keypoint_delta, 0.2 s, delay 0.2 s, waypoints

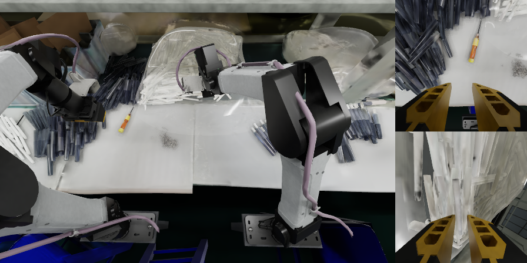R 34 503 496, -6 72 69, -14 -69 71, 19. L -329 443 290, 1 99 16, 100 -1 -3, 34. Camera 573, -1 88 48, 100 1 0

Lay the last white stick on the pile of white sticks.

R498475493502500500503507495 L500500500505500500496500500
